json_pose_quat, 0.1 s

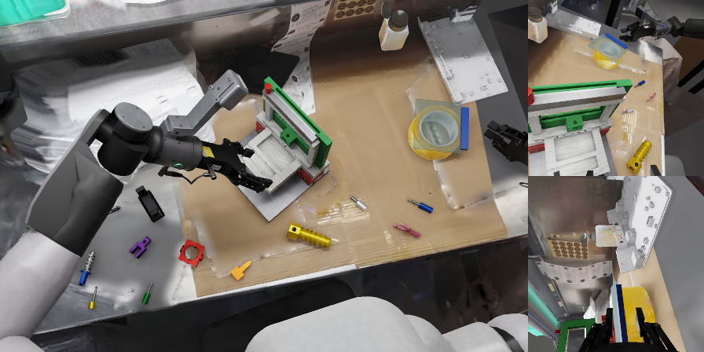R 352 -537 62, 88 43 -19, -18 -8 -98, 27. L 399 -27 200, -18 -69 -70, -94 -8 33, 70. Camera 108 61 1099, 29 -10 -95, -34 -94 0
{"right": {"position": [0.352, -0.537, 0.062], "rotation": [0.539, -0.655, 0.410, -0.335], "gripper": 0.027}, "left": {"position": [0.399, -0.027, 0.200], "rotation": [0.355, 0.719, -0.577, 0.157], "gripper": 0.070}}

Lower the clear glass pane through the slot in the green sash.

{"right": {"position": [0.363, -0.527, 0.061], "rotation": [0.529, -0.651, 0.420, -0.346]}}
